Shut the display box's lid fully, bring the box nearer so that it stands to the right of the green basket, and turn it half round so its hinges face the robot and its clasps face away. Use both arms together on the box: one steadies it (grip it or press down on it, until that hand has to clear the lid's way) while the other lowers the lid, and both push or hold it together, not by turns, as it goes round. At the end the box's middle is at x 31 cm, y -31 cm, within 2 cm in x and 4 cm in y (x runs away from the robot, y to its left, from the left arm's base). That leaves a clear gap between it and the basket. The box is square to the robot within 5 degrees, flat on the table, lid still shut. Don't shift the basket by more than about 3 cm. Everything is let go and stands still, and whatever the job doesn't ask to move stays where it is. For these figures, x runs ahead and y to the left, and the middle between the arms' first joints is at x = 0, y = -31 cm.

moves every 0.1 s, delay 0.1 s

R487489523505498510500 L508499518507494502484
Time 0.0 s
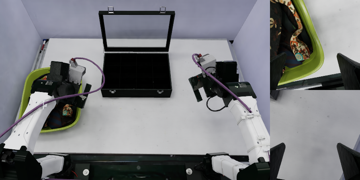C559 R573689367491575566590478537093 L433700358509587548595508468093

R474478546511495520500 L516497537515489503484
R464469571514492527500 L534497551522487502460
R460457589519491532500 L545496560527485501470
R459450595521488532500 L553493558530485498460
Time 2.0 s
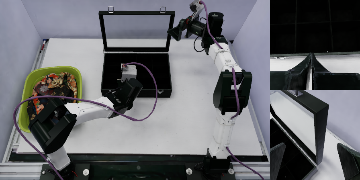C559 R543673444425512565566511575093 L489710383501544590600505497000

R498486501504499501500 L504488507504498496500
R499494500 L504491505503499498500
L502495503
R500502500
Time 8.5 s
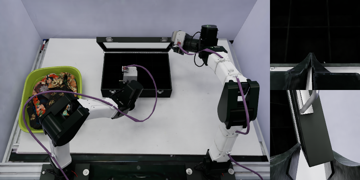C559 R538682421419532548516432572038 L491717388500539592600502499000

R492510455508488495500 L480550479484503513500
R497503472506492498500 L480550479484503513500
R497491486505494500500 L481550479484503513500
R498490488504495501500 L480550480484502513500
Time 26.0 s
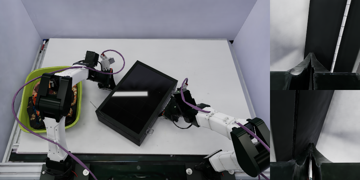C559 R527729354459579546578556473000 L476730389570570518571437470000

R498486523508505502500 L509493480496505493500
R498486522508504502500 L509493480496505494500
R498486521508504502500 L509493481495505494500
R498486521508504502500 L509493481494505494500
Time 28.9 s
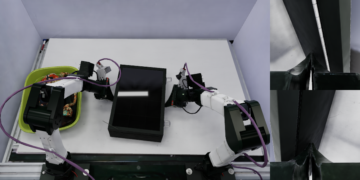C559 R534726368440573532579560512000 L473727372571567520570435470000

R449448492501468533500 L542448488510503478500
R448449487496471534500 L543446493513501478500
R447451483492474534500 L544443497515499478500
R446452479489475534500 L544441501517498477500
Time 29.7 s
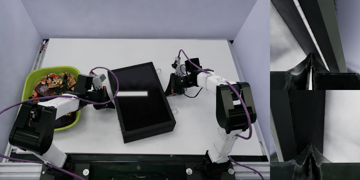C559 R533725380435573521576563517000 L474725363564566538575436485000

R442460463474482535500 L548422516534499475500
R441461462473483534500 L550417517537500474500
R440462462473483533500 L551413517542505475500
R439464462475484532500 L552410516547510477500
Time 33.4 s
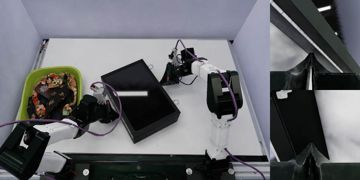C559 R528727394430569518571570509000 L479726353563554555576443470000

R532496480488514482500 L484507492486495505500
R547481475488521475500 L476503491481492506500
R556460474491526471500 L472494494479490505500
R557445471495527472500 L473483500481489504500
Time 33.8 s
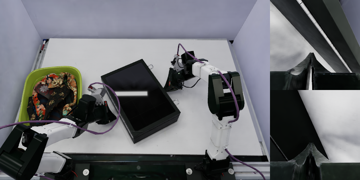C559 R534729386442580513580559495000 L474728352558562553580443480000

R556443468496528473500 L473480500481490504500
R550452457494528474500 L472477501480490502500
R546462449491528475500 L471473502480490501500
R540469443491528475500 L473464512482491498500
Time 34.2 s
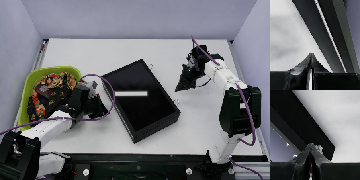C559 R549710375469592522589537473000 L464720357547571552584445501000

R536470441493528476500 L476458520484493495500
R526475439497526477500 L481458530487495492500
R520479439500524477500 L484462535488497491500
R513487445506520479500 L489468538490500489500
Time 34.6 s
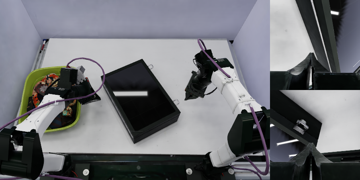C559 R555703360488597521587520456000 L456708369543573553581443514000

R508493453511518481500 L492470541492502488500
R502501465516514485500 L495474543494504487500
R498504475520512488500 L498477544495506486500
R495510476517505492500 L499483548497506489500
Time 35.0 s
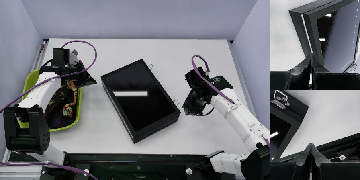C559 R553703340505596529587510452000 L451700388548571551574436520000

R492514476514499495500 L498488552499506491500
R495508489511500497500 L499492533500505494500
R499501502510503498500 L501493513499505495500
R503495513510507499500 L502492496499505496500
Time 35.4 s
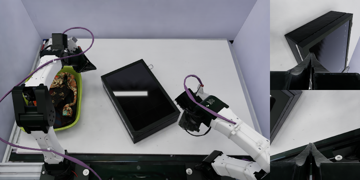C559 R550708330506594534591509459000 L450700403551569551571433520000

R504495515509507499500 L503489494499505496500
R504495513508506499500 L503490495500505496500
R504495513508505498500 L503490495500504497500
R504495511507504498500 L502491496500504497500
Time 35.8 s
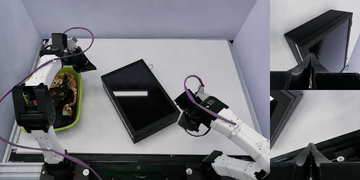C559 R550707332508593537589510456000 L450699402554568550570431518000

R503496508505503499500 L501495496499503498500
R502497505503502500500 L501497497
R501498502
L501503499
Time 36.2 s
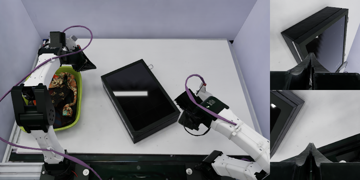C559 R551707334509591541588512454000 L450697401556567548569430517000

L500502500
L500502501
L500502501
L500502501
L500502501
hold
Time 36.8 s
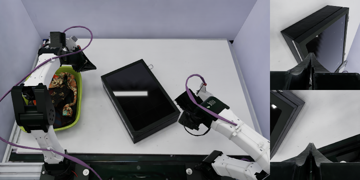C559 R551706334510591541588512454000 L450697401556567548569430517000

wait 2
R488505509514504503500 L516509510495507494500
R477509519529509506500 L532517519490514487500
R470517513532507509500 L535523530490516484500
R469517507530506512500 L533526529490515484500
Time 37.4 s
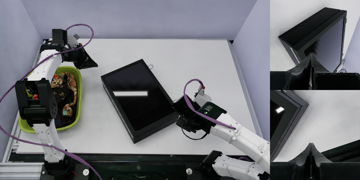C559 R546711334508584554588520457000 L454702410564565541565426516000

R468517505526507517500 L532524520491514486500
R465518502524507519500 L532519518494514487500
R463519501519508522500 L538526511494515488500
R461519501516509524500 L544535505493516489500
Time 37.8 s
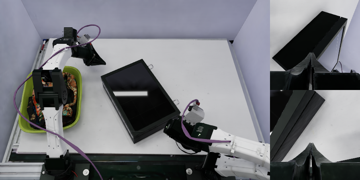C559 R539719331499574567585536463000 L460711419574560531559421514000

R465520505510511522500 L546543496493515493500
R468523508505512520500 L544544491495514496500
R478517512502507511500 L530525490498508498500
R485511512501501503500 L518504494502503498500
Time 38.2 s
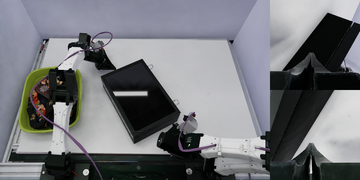C559 R530728330493569572576550460000 L473727420580558517557419512000

R490502513 L510491495503501498500
R493501512501498498500 L506488492502500498500
R493500512501498499500 L507481487501500498500
R492498512501499500500 L509476483500501497500
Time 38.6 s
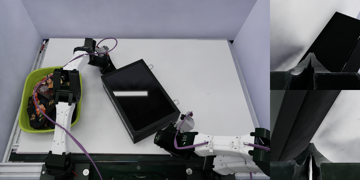C559 R528730334493568573575552459000 L476733418580558514557419512000

R488492512503501504500 L512474480497502496500
R485487511505502507500 L514475480494503495500
R485486508504501506500 L514479483495503495500
R487487507504501505500 L514482483495503496500
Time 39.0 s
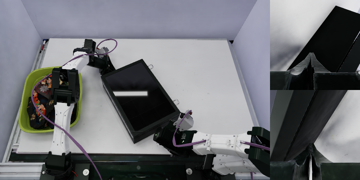C559 R527730336493567574574554459000 L477732414581558512556418513000

R489488507503501504500 L511483487496502497500
R490488507503501504500 L511483487496502497500
R490488507503501504500 L511482487496502497500
R489488507503501504500 L511482487496502497500
R489488507503501504500 L511483487496502497500
R489488507503501504500 L511483487496502497500
R490488507503501505500 L510484487496502497500
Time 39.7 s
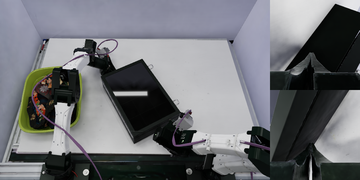C559 R527730336494567574574552458000 L477731414581558512556418513000

R490489506504501505500 L510484488497502497500
R490489506504501506500 L510487489496502496500
R490489506504501506500 L510491489496502496500
R490489507504501506500 L509493489495502496500
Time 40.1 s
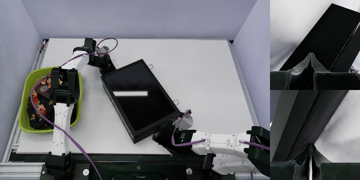C559 R527730336494567574575552458000 L477729414580559513557419512000

R490489507504501506500 L509494489495503496500
R490489507504501506500 L509493489495503496500
R490489507504501506500 L509493489495503496500
R472455525515507521500 L525484464483507488500
R453421544526514537500 L541475439470511480500
R449404548528514541500 L545459435471513477500
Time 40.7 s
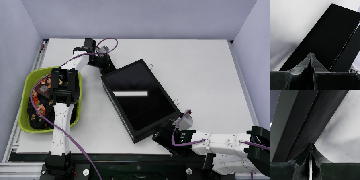C559 R527730336494567574575552458000 L477729414580558513557419513000

R445387551531514545500 L548443432472516474500
R445392548528508544500 L542447432478519479500
R444397545525503544500 L537452432483521484500
R447397547524499546500 L533455427487525486500
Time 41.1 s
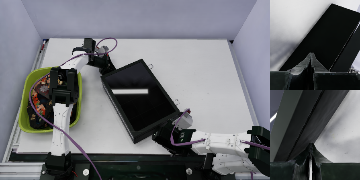C559 R527729336494569572577549459000 L476728413580558514557419511000

R450395550524497548500 L530458424490527489500
R454395554526495548500 L529458422491527488500
R457397555527494547500 L531456421490527487500
R458400555528491545500 L534454421488526484500
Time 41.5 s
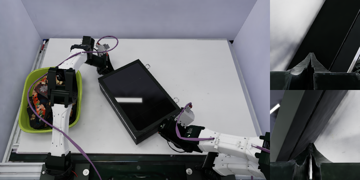C559 R529727337488573567579548462000 L473725410577563512564425486000

R461401557527487545500 L536456421485525482500
R465400562527484545500 L536461420483524482500
R469400566526480545500 L536464420482523482500
R472399570526476544500 L536464419482523481500
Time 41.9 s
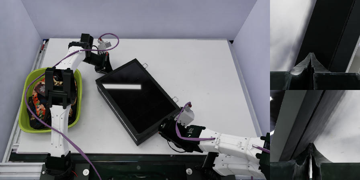C559 R529727336488573567580547463000 L471722407576564510563430465000

R475398575526472544500 L536462419482523480500
R477397580526468544500 L536460420483523478500
R479396584527463543500 L536459421483523476500
R482397587526459542500 L536459421483523475500
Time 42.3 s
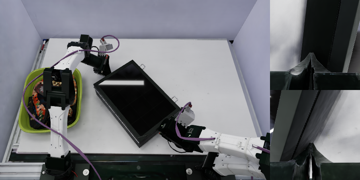C559 R530728336489574566581546462000 L469722403576565506557438445000

R484398590525454542500 L536460421483522474500
R486399593525450541500 L537459423484521473500
R488401595524446541500 L538458424485520472500
R490404597522442540500 L539456427486519470500
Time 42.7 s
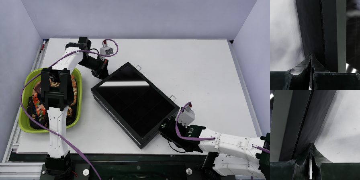C559 R530728336490574566581545462000 L465723398576565501544450425000

R493408598521438539500 L540456429487519468500
R495412599520435539500 L540456430487518467500
R498416600519431538500 L541455431487517466500
R500419600517427538500 L542455433488516464500
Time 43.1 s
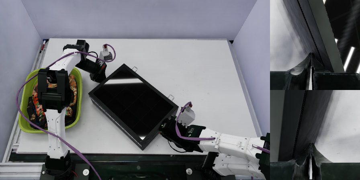C559 R530728336490574567581545462000 L463723394575566498531462413000

R502423601516423539500 L544453436490516463500
R504427602514420540500 L545454438492516462500
R506431603513416542500 L545456439494515462500
R507434605512413544500 L545458438496515462500
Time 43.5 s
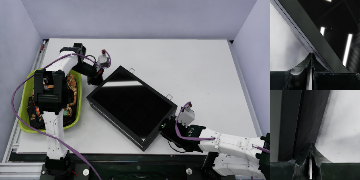C559 R531728336490574567581545463000 L460723391577564496515477404000

R508438606510410546500 L545459438498514462500
R507441612507409550500 L546460436498514463500
R506445618505408553500 L547461434497513464500
R503447622503409554500 L549461432488509465500
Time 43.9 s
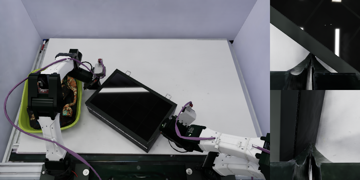C559 R533729337493574567582542462000 L457723384578563497500496400000

R501450627502410554500 L550461431479505467500
R498449627501409556500 L552461439475503467500
R496449626500409557500 L554462445473503467500
R494449625499408557500 L554464448472503467500
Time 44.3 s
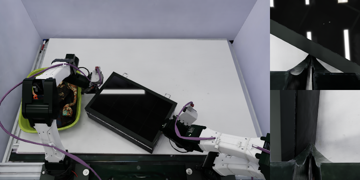C559 R535729338497573569583540461000 L456723379578563499495505400000

R493449624499408557500 L554464450471503467500
R491450623498407558500 L554463451472503467500
R490450622498406558500 L554463451472503467500
R489450621498406558500 L554463452472503467500
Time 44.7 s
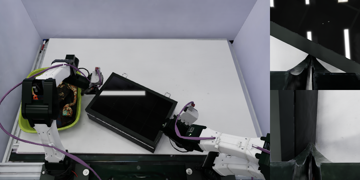C559 R536728339499572570583539460000 L456723378578563498495504400000

R489451621497405558500 L554463452472503467500
R489451621497405558500 L554463453472502468500
R488451621497405558500 L554463453472502468500
R488451620497405558500 L554463453472502468500
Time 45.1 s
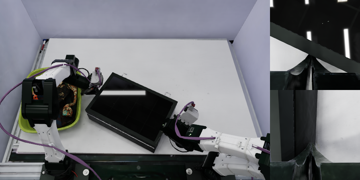C559 R536728339500571570583539460000 L456723378578563498494504400000

R488452620494401560500 L557462457474500466500
R488453619492398561500 L559461461476498465500
R487453622491396562500 L560460461477497465500
R487454626489394563500 L561457462479498464500
R486454629488392564500 L562456461480501464500
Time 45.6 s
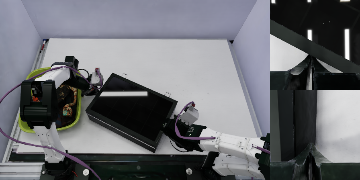C559 R537728339500571570583539460000 L456723378578562504502504400000

R486454632487391564500 L563458461481503464500
R485454636485389565500 L563459460482505464500
R485455640484387566500 L564460458483506465500
R484454643483386566500 L564461457483507466500
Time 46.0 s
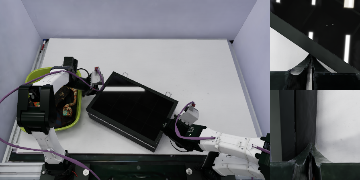C559 R537728339501571571583539460000 L456722379578561513511508401000

R484454647482384567500 L564462456484509466500
R484455655482384566500 L563466454483511468500
R484457662481383565500 L562471451483512470500
R487467666482384561500 L558484446480514474500
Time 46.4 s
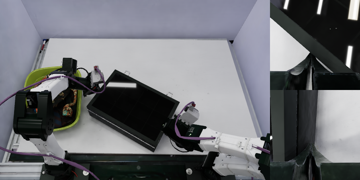C559 R537728339501571570583538460000 L458718380579557523520512403000

R490477670482386557500 L554495442477516477500
R494487671480387555500 L550506440474516480500
R498497672479389552500 L547515437471515483500
R499497672479389553500 L547514436470515482500
